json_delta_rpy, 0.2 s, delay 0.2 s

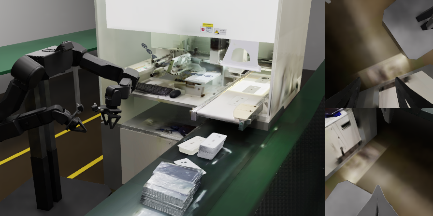R 336 -95 75, 68 34 -64, 44 -90 -1, 0. L 469 -76 117, -12 -16 -98, -80 60 0, 56. Base. Camera 1279 -1671 852, -30 89 -34, 95 31 0

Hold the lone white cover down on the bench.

{"left": {"grip": 0.55}, "base": {"forward": 9.9, "left": -1.8, "turn_left": 0.0}}
